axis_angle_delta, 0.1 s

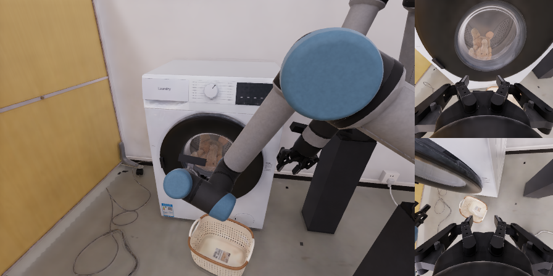R 323 15 564, 28 -20 -94, -95 -17 -25, 54. L 668 30 499, 1 -81 -58, -99 5 -10, 70. Camera 528 641 1018, 13 -87 -48, -99 -15 0

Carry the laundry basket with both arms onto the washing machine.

right position: 1.0 2.4 -10.1; rotation: 0.02 -0.34 -0.94 7.4; gripper: 5.0
left position: 0.9 2.8 -9.0; rotation: 0.56 0.70 0.45 12.0; gripper: 5.0
